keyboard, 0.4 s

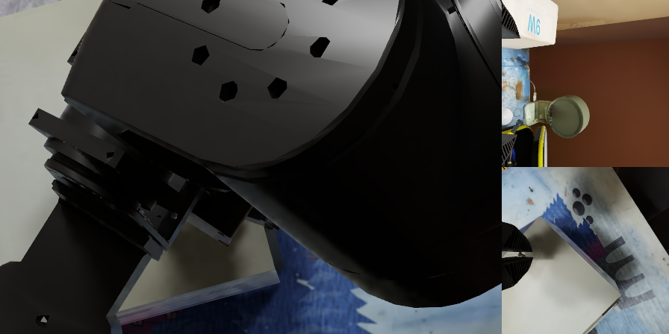R -53 737 122, -1 100 0, -86 -1 52, 5. L -266 641 298, 8 28 96, 100 0 -9, 94. Camera 854, -4 98 17, 100 4 0

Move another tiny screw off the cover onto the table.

R> d47 f1 w5 q10 x5
